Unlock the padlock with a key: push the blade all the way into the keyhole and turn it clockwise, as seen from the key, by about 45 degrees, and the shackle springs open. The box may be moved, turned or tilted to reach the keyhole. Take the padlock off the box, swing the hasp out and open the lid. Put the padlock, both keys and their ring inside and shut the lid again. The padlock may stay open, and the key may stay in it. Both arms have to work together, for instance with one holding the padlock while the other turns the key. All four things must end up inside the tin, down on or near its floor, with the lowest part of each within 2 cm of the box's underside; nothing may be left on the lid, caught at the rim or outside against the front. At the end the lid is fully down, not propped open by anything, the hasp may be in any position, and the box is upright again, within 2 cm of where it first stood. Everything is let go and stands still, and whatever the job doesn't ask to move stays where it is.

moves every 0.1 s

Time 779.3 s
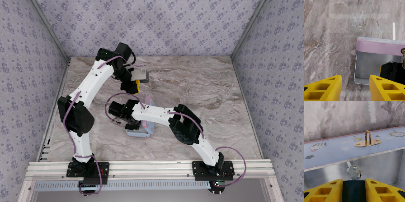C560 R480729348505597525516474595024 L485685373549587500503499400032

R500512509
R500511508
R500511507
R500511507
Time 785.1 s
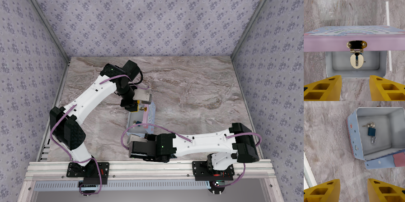C560 R496703313473583548524457587031 L484691352533594496492499400032

R503486515511504519500
R505488514510503515500
R505487513509503513500
R503486512508502512500
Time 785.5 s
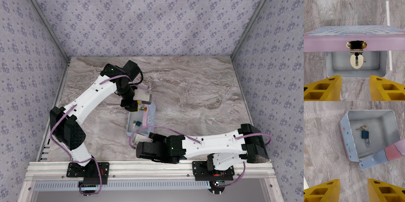C560 R499704315466578553529455584031 L484692352532594496492499400032

R503487512508502511500
R504488512507503511500
R504488512507503510500
R505488511507503510500
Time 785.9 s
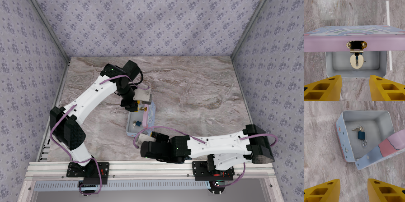C560 R501704317463574555531454583031 L484692352533594496492499400032

R503487510506502509500
R501487509505502508500
R499487508505502507500
R499488506505503507500
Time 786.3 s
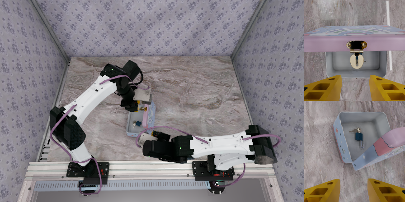C560 R501704318461573556532453582031 L484692352533594496492499400032

R500489506504503506500
R500489506504503506500
R499490504503502505500
R499493503502501504500
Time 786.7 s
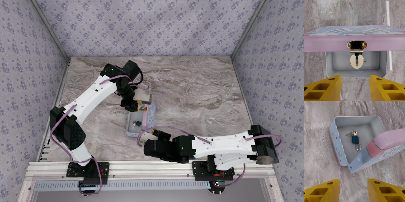C560 R501701319459569559535452581031 L484692352533594496492499400032

R500497502
hold
hold
hold
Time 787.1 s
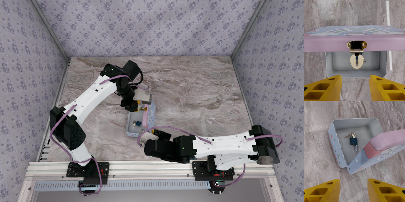C560 R501701319458568560537452580031 L484692352533594496492499400032

hold
L501504500
L502508499
L503513499
L503516497
L502512497
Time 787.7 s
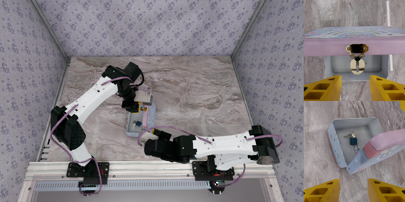C560 R501701319458568560537452580031 L485694352533594496491499400032

L503510498
L503509499
L501508498
L502506498
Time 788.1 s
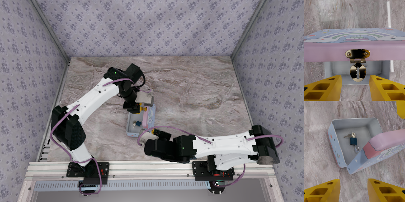C560 R501701319458568560537452580031 L486696352533594497491500400032

L503505497
L505506497
L505506497
L503506499
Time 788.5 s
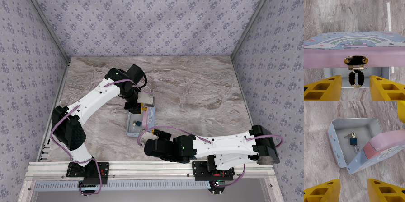C560 R501701319458568560537452580031 L488696351534594497491500400032

L501507499
L499507500
L499507500
L499507500
L499507500
L498507500499499502495
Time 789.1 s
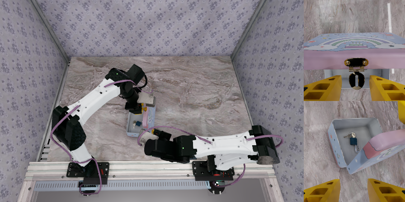C560 R501701319458568560537452580031 L488696352534594497491500400031

L498507499499500502495
L499506499499500502494
L500503500499500501494
L500502500499500501494
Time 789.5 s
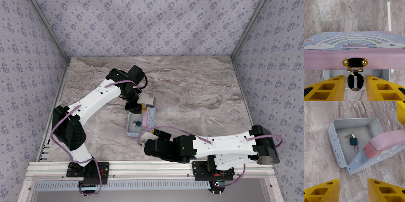C560 R501701319458568560536453580031 L488697351533594497491499400022

L500502501500500501494
L500500501500500500494
L500499500500500500494
L500499500500500500495
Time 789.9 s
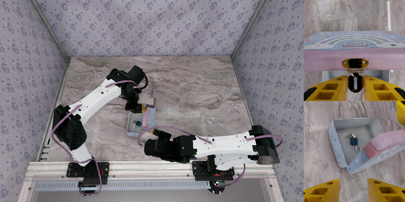C560 R501701319458568560536453580031 L488698351532595496491499400017

hold
hold
L500499500500500500507
hold
hold
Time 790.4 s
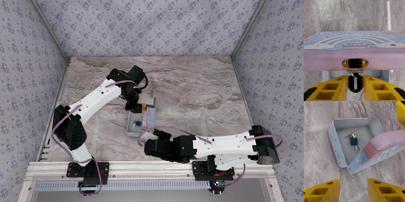C560 R501701319458568560536453580031 L488698351532595496491499400017

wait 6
L492502503500500498500
L484504505500499496500
L472512504499500494500
L462519504499500491500
L471515502500502492500
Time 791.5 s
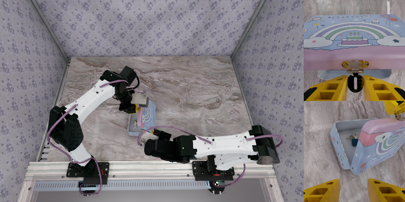C560 R501701319458568560536453580031 L479703353534594495496497400017

L477515500501503489500
L480515500503504486500
L483511498502504487500
L482513500502504487500
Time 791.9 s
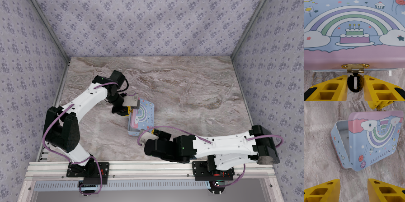C560 R501701319458568560536453580031 L471711354540592494496496400017

L483513501503504486500
L479513502503503488500
L478508502503502490500
L480503503504502492500
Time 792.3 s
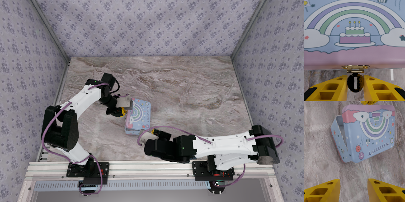C560 R501701319458568560536453580031 L463716356546589495497496400017

L481504503503503492500
L480506503503503493500
L480508503503503493500
L480511501501503494500
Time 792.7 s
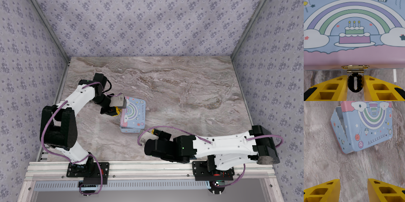C560 R501701319458568560536453580031 L456717358549587497498498400017

L480513501501503494500
L480513501501502494500
L480513500501502494500
L480513500501502494500
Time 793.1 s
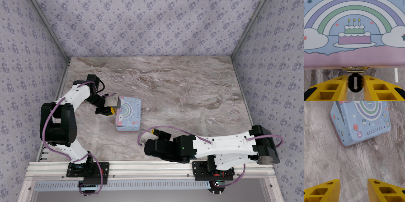C560 R501701319458568560536453580031 L449721360550586498499499400017

L481513501500502493500
L483514500500502490500
L486513500500503488500
L490510499500502487500
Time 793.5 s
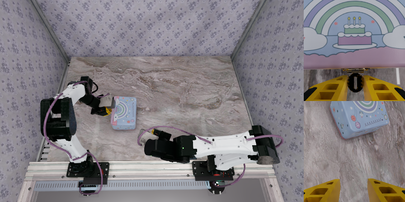C560 R501701319458568560536453580031 L443726362555584498499498400017

L496505497500502489500
L498502497501502490500
L498501497501502490500
L497501498501502491500
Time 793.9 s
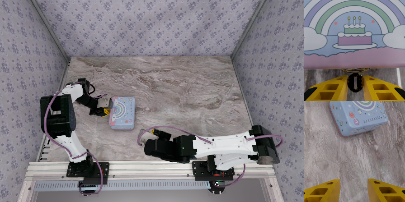C560 R501701319458568560536453580031 L441728362559581497498498400017

L498503497500501490500
L501503497500501489500
L502503497500501488500
L502502497500500489500
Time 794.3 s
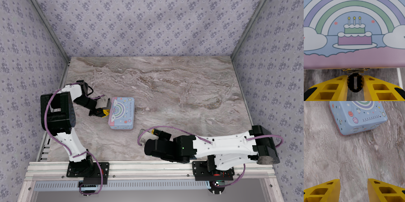C560 R501701319458568560536453580031 L440730363565576497497498400017

L502501496500500492500
L501501496500501494500
L501501496500501495500
L501501496500501496500
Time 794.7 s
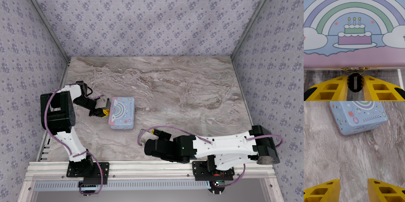C560 R501701319458568560536453580031 L441730363567574498498499400017

L501501496500501496500
L500501495500501497500
L500500496500501497500
L500500495
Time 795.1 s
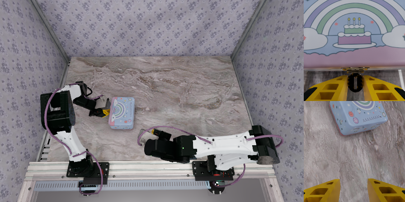C560 R501701319458568560536453580031 L441730363568573498497500400017

L500500495
L500500495
L501500495
L501500496
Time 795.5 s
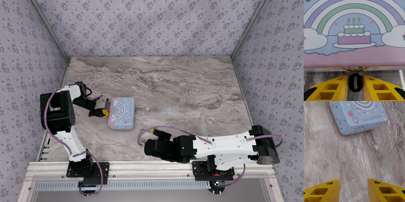C560 R501701319458568560536453580031 L441730363569572498497501400017

L501500496
L501500497
L501500497498500500515
L500500497498500500515
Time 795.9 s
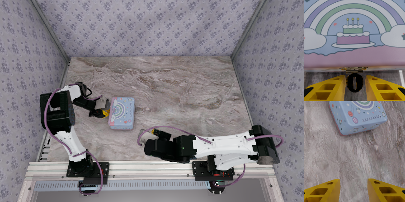C560 R501701319458568560536453580031 L441730362569572498496500400027

L500500498498499500510
hold
hold
hold
L496495500499498501500
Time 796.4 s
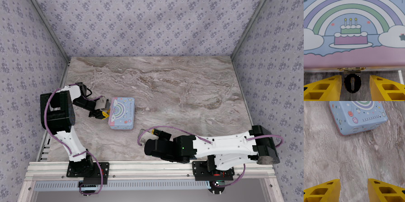C560 R501701319458568560536453580031 L441730362569572497496500400032

L491491501499496501500
L485486501500494499500
L481481503501493498500
L477476503503490495500
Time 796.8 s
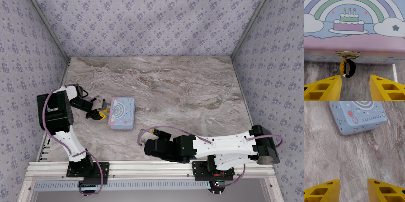C560 R501701319458568560536453580031 L436730360570571498503494400032

L475471504505489492500
L478469506507490491500
L485470507508492492500
L491472508509495493500
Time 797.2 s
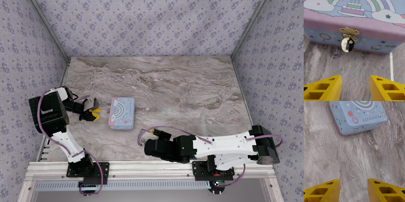C560 R501701319458568560536453580031 L429727358575566505514492401032

L493474509509496494500
L493475510510496495500
L492476510509496496500
L492476510509496496500
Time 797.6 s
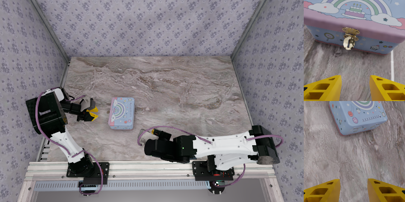C560 R501701319458568560536453580031 L427724358577563509518492402032

L492476510509496496500
L495478511509497497500
L497481511509499498500
L499482511508499499500
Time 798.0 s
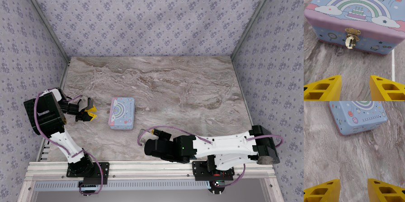C560 R501701319458568560536453580031 L425723358579561512521492402032

L499483511508499500500
L499483510508499500500
L499483510508499500500
L499485509507500500500
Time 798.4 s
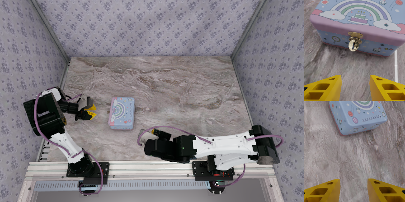C560 R501701319458568560536453580031 L425721359579560514521496402032

L499490506505500500500
L500496502
hold
hold
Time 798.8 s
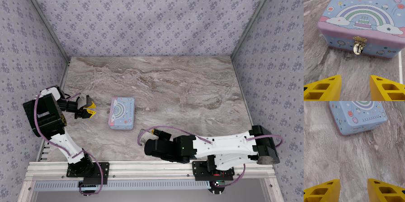C560 R501701319458568560536453580031 L425719361579559516521499402032

hold
hold
hold
hold
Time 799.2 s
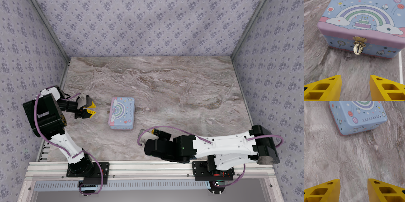C560 R501701319458568560536453580031 L425719361579560516521499402032

hold
hold
hold
hold
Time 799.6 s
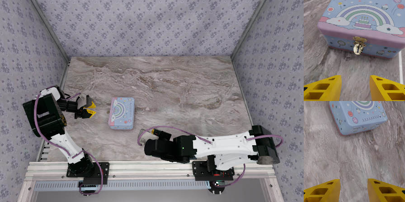C560 R501701319458568560536453580031 L425719361579560516521499402032

hold
hold
hold
hold
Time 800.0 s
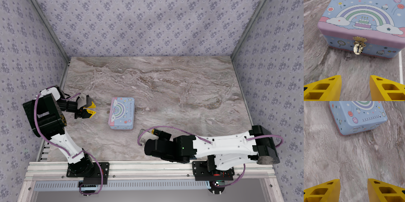C560 R501701319458568560536453580031 L425719361579560517521499402032

done
